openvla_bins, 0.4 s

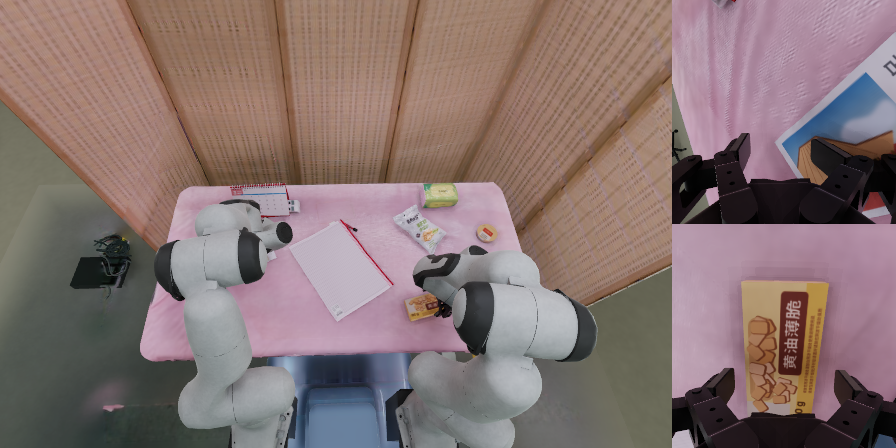R 328 269 1250, -20 56 80, 30 81 -50, 85. L -361 99 1379, -62 22 76, 71 56 42, 57. Camera 1256, 1 -52 -85

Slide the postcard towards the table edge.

128 128 128 128 128 128 254 139 161 107 128 128 128 170
